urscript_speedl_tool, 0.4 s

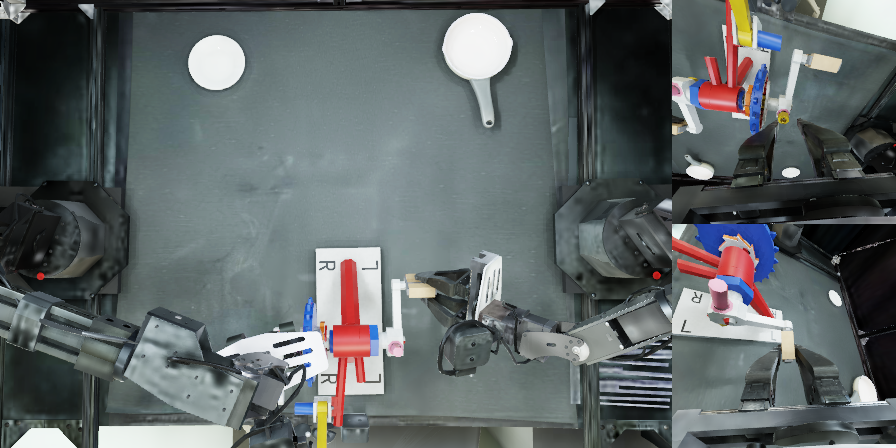R 118 690 -48, -77 58 27, -1 -43 90, 16. L -93 646 -119, -1 100 0, -97 -1 -25, 28. Camera 832, -1 100 6, 100 1 0

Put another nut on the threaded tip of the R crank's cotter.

speedl(in_tool([0.000, 0.000, 0.000, 0.00, 0.00, 0.00]), a=5) # right
rq_move(194) # right
speedl(in_tool([0.001, 0.002, -0.001, 0.01, 0.00, -2.18]), a=5) # left
rq_move(139) # left
